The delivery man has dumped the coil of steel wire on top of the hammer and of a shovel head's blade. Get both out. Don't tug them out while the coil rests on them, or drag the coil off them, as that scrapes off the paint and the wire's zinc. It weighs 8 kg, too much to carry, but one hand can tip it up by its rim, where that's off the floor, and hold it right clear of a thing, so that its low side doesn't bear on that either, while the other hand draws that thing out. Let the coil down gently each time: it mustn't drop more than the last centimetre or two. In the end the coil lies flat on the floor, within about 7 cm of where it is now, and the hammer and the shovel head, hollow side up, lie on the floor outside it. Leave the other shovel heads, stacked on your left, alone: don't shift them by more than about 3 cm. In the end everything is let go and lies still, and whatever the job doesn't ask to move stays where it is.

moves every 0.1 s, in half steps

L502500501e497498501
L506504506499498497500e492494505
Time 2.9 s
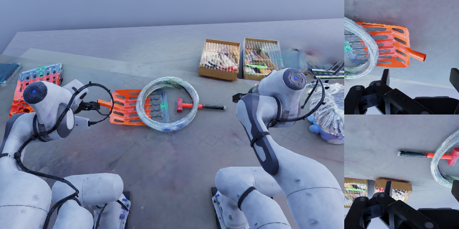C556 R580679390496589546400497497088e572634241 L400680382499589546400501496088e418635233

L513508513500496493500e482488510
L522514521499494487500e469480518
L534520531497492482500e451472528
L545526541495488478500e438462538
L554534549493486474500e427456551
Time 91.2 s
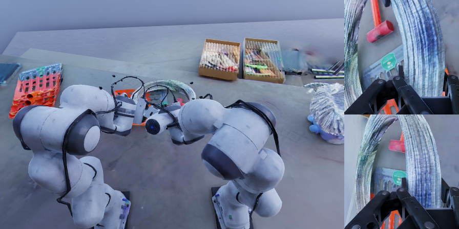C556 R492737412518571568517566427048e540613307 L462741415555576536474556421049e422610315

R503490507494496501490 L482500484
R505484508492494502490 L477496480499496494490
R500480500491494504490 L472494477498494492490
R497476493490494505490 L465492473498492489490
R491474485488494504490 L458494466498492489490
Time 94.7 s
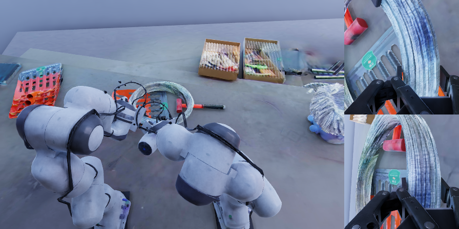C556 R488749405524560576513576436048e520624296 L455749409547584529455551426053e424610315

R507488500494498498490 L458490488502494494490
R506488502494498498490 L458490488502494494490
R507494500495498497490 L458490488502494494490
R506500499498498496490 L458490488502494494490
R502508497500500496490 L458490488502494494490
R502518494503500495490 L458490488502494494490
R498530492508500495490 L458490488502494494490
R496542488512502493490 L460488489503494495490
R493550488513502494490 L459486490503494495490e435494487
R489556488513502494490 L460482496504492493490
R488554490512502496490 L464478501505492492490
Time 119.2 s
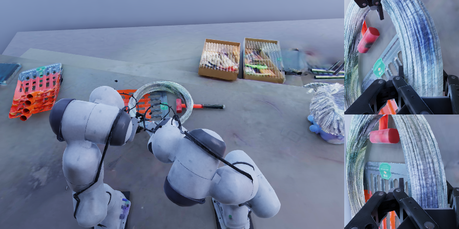C556 R487758406511565575506575434053e512631296 L457757409565566539464571440049e441616324

R510498518504504498460 L509470508505500489490
R509494523506504499460 L509470508505500489490
R509494523506504499460 L509470508505500489490
R509494523506504499460 L509470508505500489490
R509494523506504499490 L509470508505500489490
R509494523506504499490 L509470508505500489490
R509494523506504499490 L509470508505500489490
R509494523506504499490 L509470508505500489490
R509494523506504499490 L509470508505500489490
R509494523506504499490 L509470508505500489490
R509494523506504499490 L509470508505500489490
R509494523506504499490 L509470508505500489490
R509494523506504499490 L509470508505500489490
R509494523506504499490 L509470508505500489490
R509494523506504499490 L509470508505500489490
R509494523506504499490 L509470508505500489490
R509494523506504499490 L509470508505500489490
R509494523506504499490 L509470508505500489490
R509494523506504499490 L509470508505500489490
R509494523506504499490 L509470508505500489490
R509494523506504499490 L509470508505500489490
R508490524506504499490 L510464511505500489490
R510484525506504499490 L510460511505500489490
R509476527504504498490 L512454515504500490490
R511468528503506499490 L514446516504500490490
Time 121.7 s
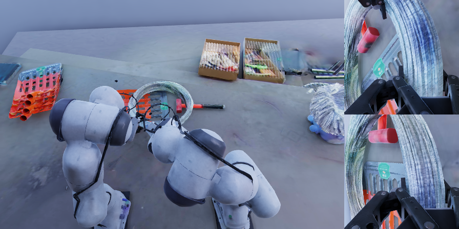C556 R487759406511565575506575434050e512631296 L457757409564566539464571440049e441616324

R511458531503506499490 L516438520503500492490
R512448534503506499490 L518430523504500490490
R512440536502508501490 L521424527502500489490
R513436539502508501490 L524420529503500488490
R512434541503510502490 L525418532504500486490
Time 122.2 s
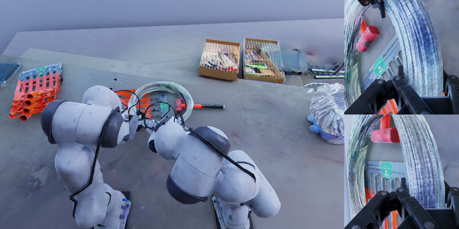C556 R487756407510567574506574433049e515628297 L456754410561569538461568438049e436614321

R514432542504510500490 L527418532504500486490
R516432541504512500490 L530420531505500484490
R516434541504512500490 L533422530505502484490
R520430543504512500490 L536418533505502482490
R519426545503512502490 L538414536505502482490
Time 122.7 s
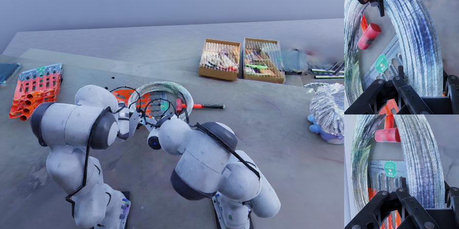C556 R487752408510567573505573432049e519625299 L456751411559572537460566436049e431612319

R519426548503512502490 L540412537505502482490
R521426549505512503490 L542410539506502483490
R520426551504512505490 L545408541507502481490
R522426552505512503490e567458533 L547408542507502481490
R520426553504512505490 L548408545507502481490
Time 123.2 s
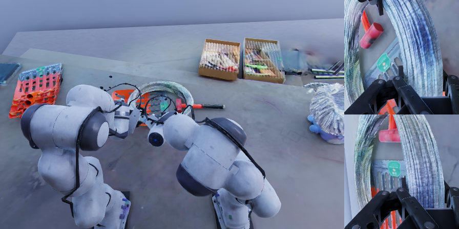C556 R487748409509568572504572431048e523622300 L456747412558573536460564434049e426611317

R521426556502512504490 L549406546507504481490
R522426559502510504490 L550404548507504481490
R523426560501510503490 L550404551505504482490
R523424564498512503490 L551402554505504482490
R523424564496512502490 L552402557504504483490
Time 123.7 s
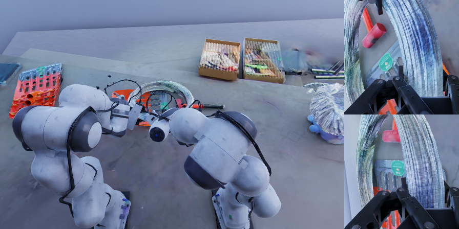C556 R487744410508570571503571429048e530618304 L457744414557575533460561432050e422610316

R523426564495512504490 L552400557502504482490
R523426564493512503490 L552400557501502484490
R522422566491512504490 L551396558499502483490
R521420568488510504490 L549394560497502482490
R520416570488510504490 L547390563495500482490
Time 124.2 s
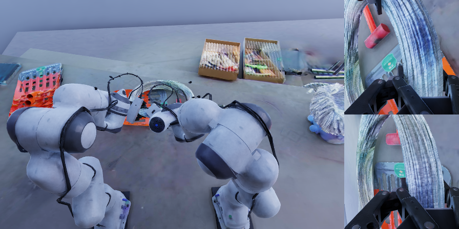C556 R489739414509575566503566425048e538614308 L458738417557577528459556428050e419610315

R520414570485508505490 L545388564493500481490
R517412570485508505490 L543388563490500482490
R514412568482506505490 L538388562489500481490
R500500500500500500490 L500500500500500500490
R500500500 L500500500500500500490
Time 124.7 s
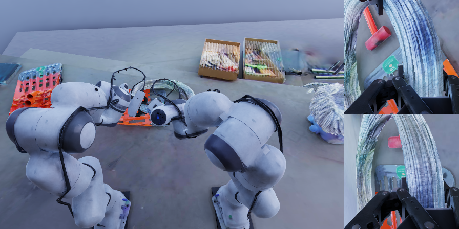C556 R491736416510577563502563423048e543612311 L460735419555580523458550424050e419610315

R498506496 L498508496
R494508494
R491512492 L497492505
R491518487498502506490 L497488508
R491522485497502505490 L498484511502500494490
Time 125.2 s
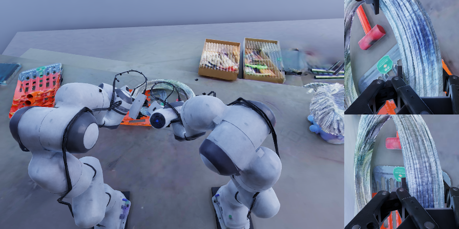C556 R491739414511576564504564423048e539614310 L459738417553582522456548424052e421610315

R492518486496502507490 L500480512503500492490
R493514488496502507490 L500476514504498490490
R492508490494500506490 L502472515504498490490
R494506491494500506490 L503470518505498489490
R494504491494500506490 L503468518505498489490
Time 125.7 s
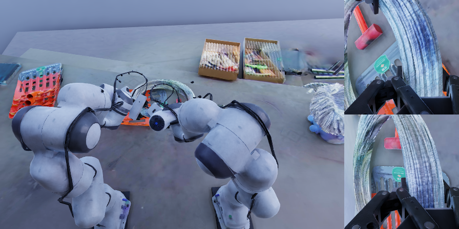C556 R491740414512575565504565424048e537615309 L459740416552583521455547424052e422610315

R494504491493500507490 L503468518505498489490
R494502494493500507490 L504466519503498488490
R496498495493500507490 L503462521503498488490
R497494498494500506490 L505458522503498488490
R498490499494500506490 L505454525503498488490
R499484502492500505490 L506450528501498487490
R500480504492500505490 L507446530501498487490
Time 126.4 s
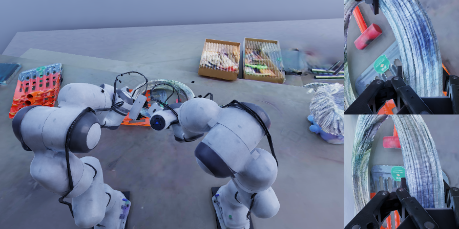C556 R490741414510576564503564423049e537614309 L459740416551583521455547424052e422610315

R500476507492500505490 L507440533501496487490
R501472510492500505490 L508436536501496487490
R500468512491500504490 L509432539501496487490
R500464514491500504490 L510430540500496486490
R501462517491500504490 L511426543500496486490
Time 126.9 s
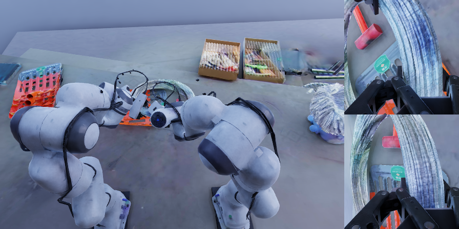C556 R491740414509578562502562422049e540614310 L459738417551584520455546424052e421610315

R503458518493502503490 L510424544500496486490
R502456520493502503490 L510422547500496486490
R502456523493502503490 L511420550500496486490
R503454525491502504490 L511418554500496486490
R502452527491502504490 L509416556500496486490
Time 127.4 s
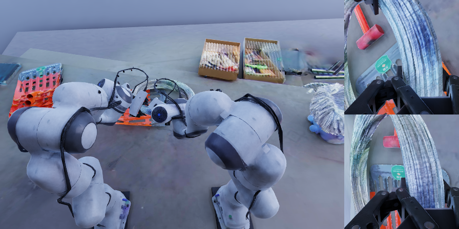C556 R491737415508580559502559419049e544612313 L459736418551584518455543422052e420610315

R502450530491502504490 L511414557499496487490
R506450532491504504490 L513412561499496487490
R505450534491504504490 L515410562499496487490
R506450535491504504490 L514410564500496488490
R508450536492504502490 L515410566499496490490
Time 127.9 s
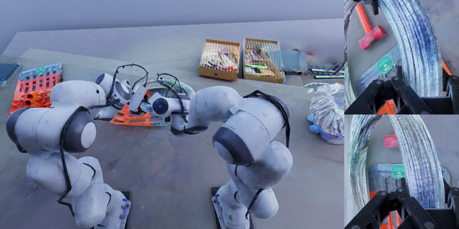C556 R491733417507584554502554416050e549611315 L460732419551585514456540420052e419610315

R509450539492504502490 L516410567499496490490
R509450539492504502490 L515410569499496490490
R507450540493504503490 L517410570499496490490
R509452539493502503490 L517410570499496490490
R509452539494502501490 L517412570499496490490
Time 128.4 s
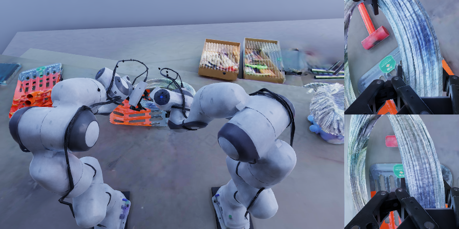C556 R492729420506586550501550413051e553610316 L460728422552585511456537418052e421610316

R508454536494502501490 L516414567501496491490
R508456536494504501490 L515414566501496491490
R507458533494504501490 L515416566500496493490
R506458532494504501490 L514416564500496493490
R507460530494504501490 L514416564502496494490
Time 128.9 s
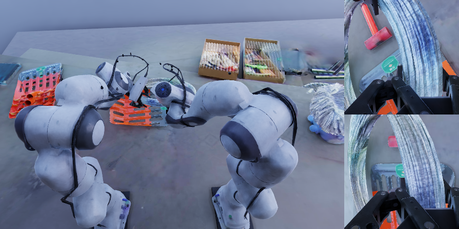C556 R492726423505588547500547412051e554610317 L461725425552585508457534417052e424611317

R507460530494502501490 L514418564502496494490
R507460530493502500490 L515418562500496493490
R507462530493502500490 L515418562500496493490
R507462530494502501490 L515420562500496493490
R508464529494502501490 L515422562500496496490
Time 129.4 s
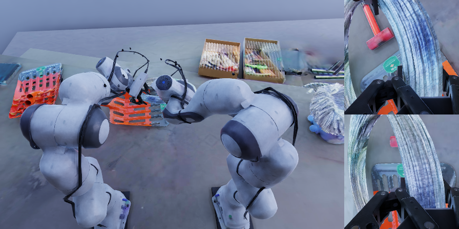C556 R493723425504590544500544410051e555610317 L461722427551586505457531415052e427611318

R508466529 L516422560500496496490
R508466529496502500490 L515422562500496496490
R508466529494502498490 L515422562500496496490
R508466529494502498490 L515424562500496496490
R506466528494502498490 L515424562500496496490
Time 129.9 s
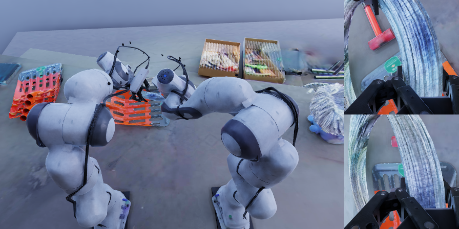C556 R493720427503591540499540409051e555610317 L462719429551586502457528414052e430612320

R506470528 L513426561502496497490
R506470528496502500490 L513428561502496497490
R506472528496502500490 L513430561502496497490
R506472528494502498490 L513430561502496497490
R506472528495502497490 L512430562502496497490
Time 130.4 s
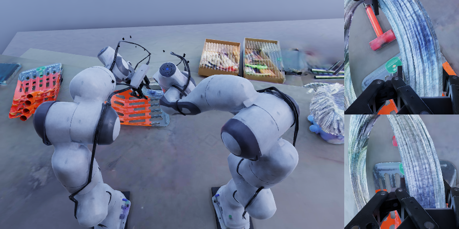C556 R494717430501593537498537407051e555610318 L463716432550587499456524413052e433613322

R506474528495502497490 L513432561502496497490
R504476527496502495490 L513436561503496495490
R504476527496502495490 L512436562503496495490
R505478529496502495490 L512438562503496495490
R505478529496502495490 L512436562502496494490
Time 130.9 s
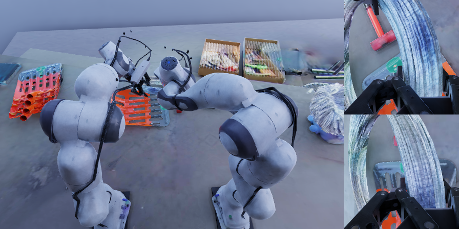C556 R494715432500594534498534406051e554611318 L463713434549587496456521413052e436615324

R507478530494502494490 L514438564502496494490
R507478530494502494490 L514438564502496494490
R508478531494500494490 L516438565500494496490
R509478534494500494490 L517438566500494496490
R509478534494500494490 L517438566499494494490
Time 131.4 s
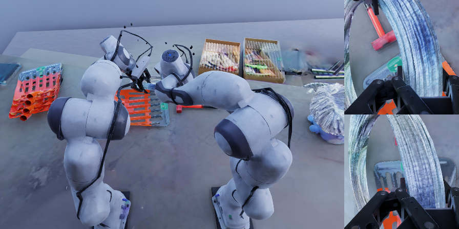C556 R495712434499595530497530405051e551611318 L464709437548588492455517412052e439617328

R510478537493500496490 L518438568499494494490
R510478537492500495490 L517438570499494494490
R510478540492500495490 L519438571499494494490
R510478540492500495490 L518440573499494494490
R509480541492500495490 L518440573496494495490
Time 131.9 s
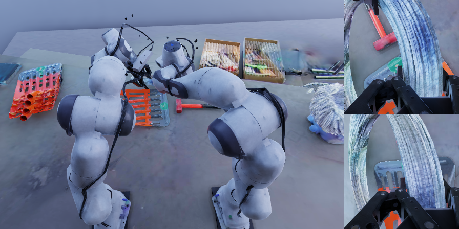C556 R496708438498597524497524403051e547613319 L465705441547588487455511411052e442621333

R509480541492500495490 L518440576496494495490
R510480544492500495490 L518440576496494495490
R510480544492500495490 L519442578498494496490
R511482545492500495490 L519444578498494496490
R511482545490500494490 L519444578498494496490
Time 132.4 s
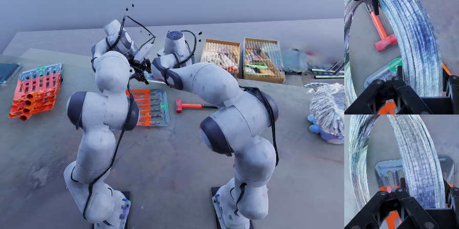C556 R497703443496598518496518402051e543615322 L466701446546587481455504411052e443627341

R510484547490500494490 L519446581498494496490
R510486547490498494490 L519448581498494496490
R510488544490498494490 L519450578498494496490
R510492544490498494490 L519454578498494496490
R509494541492498495490 L518456576499494497490
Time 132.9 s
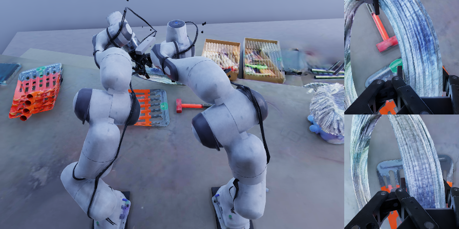C556 R498699449495599512496512401050e538618328 L467696452545586476456498410052e442634350

R509498539492498495490 L518460573499494497490
R506504528493498496490 L515468562502496497490
R504512519494498494490 L513474554505496496490
R501516513496498495490 L511480545506496494490
R500520507496498495490 L510484540508494495490
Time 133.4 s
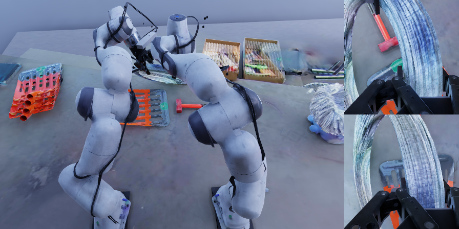C556 R499696452495599510496510401050e536621331 L468693455544586473455495411051e440640356

R501522506496498495490 L511484538506494494490
R501522506496498495490 L510486537506494494490
R501522506496498495490 L510486537506494494490
R500522504496498495490 L510486537507494493490
R500522504496498495490 L510486537507494493490
R500522504496498495490 L510486537507494493490
R500522504496498495490 L510486537507494493490
R500522504496498495490 L510486537507494493490
R500522504496498495490 L510486537507494493490
R500522504496498495490 L510486537507494493490
R497520505496498495490 L507486538507494493490
R493520507495498492490 L502486537505494492490
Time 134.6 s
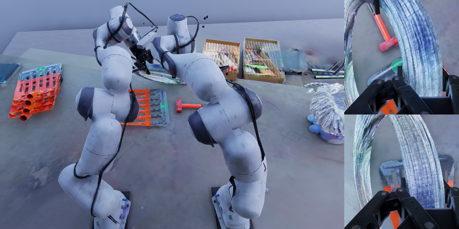C556 R499696452496599510496510401049e535621331 L468693455544586473455495411051e439640357

R488518511495496490490 L496488540505492489490
R481514514494496487490 L489490540504492486490
R475512517492496486490 L483492541504492483490
R469512518492496483490 L476492542504492483490
R465512518492496483490 L471494541503492481490
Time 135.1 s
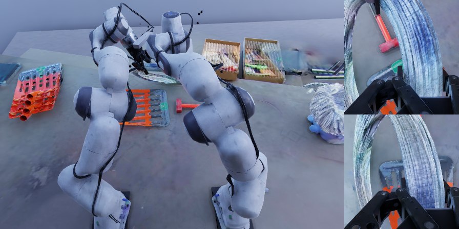C556 R496695454501600508498508400049e532625335 L464693456549583473457495410051e437641358

R462510519493496481490 L470496540503492481490
R460510517493498481490 L468496539503492481490
R460510517493498481490 L469496537503492481490
R463510517493498481490 L471496534503492481490
R463512517493496481490 L471496531504492483490
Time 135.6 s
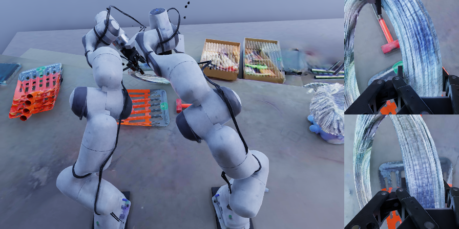C556 R490693456509599506501506400049e526632340 L459694458556578473459498409051e432642360

R463512517494498484490 L472498529504494483490
R463512517495498485490 L472500525502494485490
R469514516496498488490 L476500523502494485490
R473516513498498489490 L482500521501494487490
R480518513499498494490 L490498520500494488490
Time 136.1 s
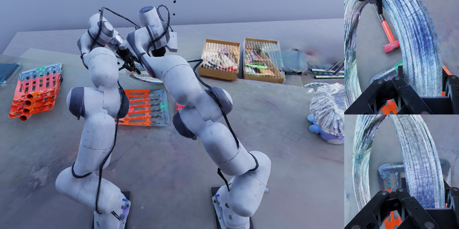C556 R485692457517598504502503400049e523640348 L454695459562574474460501408050e429643362

R488518511 L495496518501494491490
R492518512 L501494517502494494490
R495520511 L504494517502494494490
R495520511 L504494517502494494490
R495520511 L504494517502494494490
R495520511 L504494517502494494490
R495520511 L504494517502494494490
R495520511 L504494517502494494490
R495518511 L504494517502494494490
R495520511 L504494517502494494490
R495520511 L504494517502494494490
R495520511 L504494517502494494490
R495520511 L504498509502494494490
R495520511 L503502502502494494490
R495518511 L503502502502494494538
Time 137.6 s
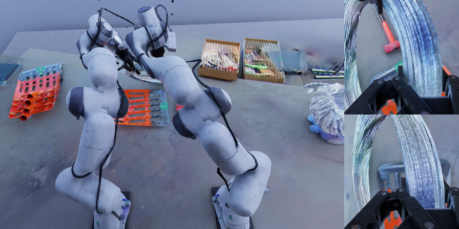C556 R484692457518598504503503400049e523642349 L453696460562574474460501408050e429644362

R495518511 L503502502502494494538
R495518511 L503502502500496496538
R497518512 L502498501500496496532
R500518512 L496490500500496496520
R504518512 L487484501500496496508
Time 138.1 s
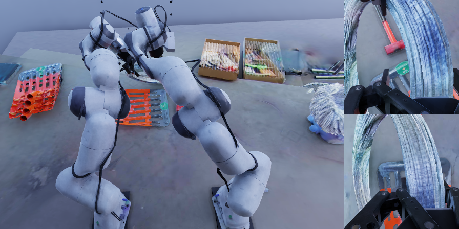C556 R483692457518598504503504400049e522642349 L455698460563573474461501408088e430643362

R506518513 L484482499500496496500
R509518513 L485484498
R509518513 L490486496
R509518513 L497490493
R509518513 L500494493
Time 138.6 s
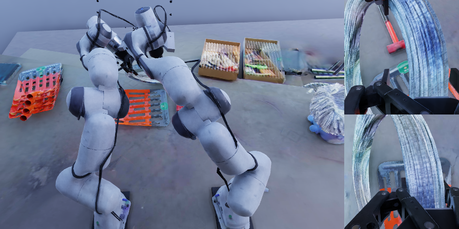C556 R483692457518598504503504400049e522642349 L453696460564573476463503407087e429643361

R509518513 L502498494
R509518513 L500500496
R509518513 L485482505505496496500
R509518513 L468462513510490495500
R509518513 L452444519516486494500
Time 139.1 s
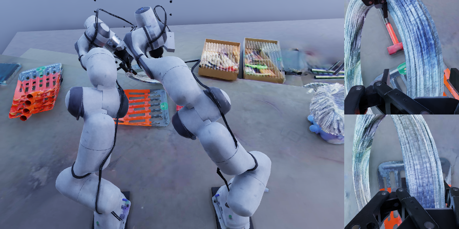C556 R483692457518598504503504400049e522642349 L451693460566572478464505407087e429641360

R509518513 L442434524518482495500
R509518513 L426440519518478502500
R509518513 L412452515516474508500
R509518513 L400488498509474523500
R509518513 L390520479502476537500
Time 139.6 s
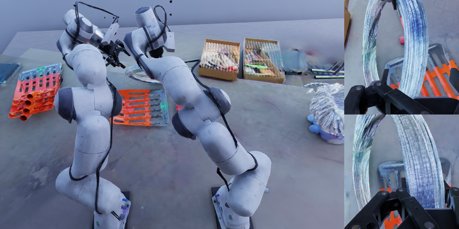C556 R483692457518598504503504400049e522642349 L437683463568573493476513404087e425635356

R509518513 L391546463496478547494
R509518513 L397556458493480552494
R509518513 L396564455492480554492
R509518513 L393570456492478554500
R509518513 L392584457494476551495e532468454
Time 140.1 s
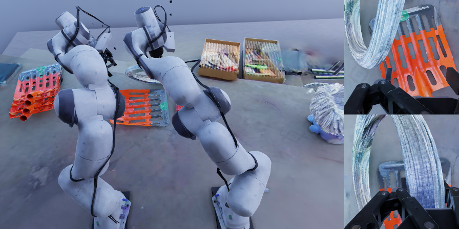C556 R483692457518598504503504400049e522642349 L415693456545589497486503401079e430629349

R509518513 L394594458498476548500e531472456
R509518513 L404606460499476542500
R509518513 L410612459501478539500
R509518513 L413616461502478537500
R509518513 L414616464504478538500
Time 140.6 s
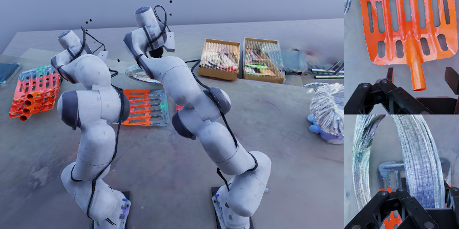C556 R483692457518598504503504400049e522642349 L394716447522598501502500400077e436627344

R509518513 L420602470505482537494
R509518513 L422590477503484535494e528510501
R509518513 L437564488504488531494e523512505
R509518513 L447544497502490527500
R509518513 L467520507502496520500
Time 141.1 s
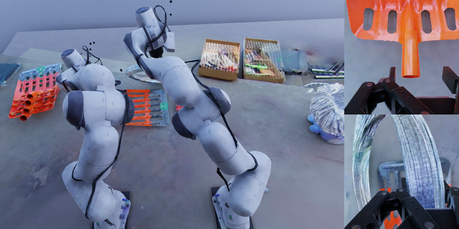C556 R483692457518598504503504400049e522642349 L383733440509600504512502401071e439628344

R509518513 L482504517501498517500
R509518513 L489494521502500515500
R509518513 L492490523503500514500
R509518513 L492490523503500514500
R509518513 L492490521501500513500
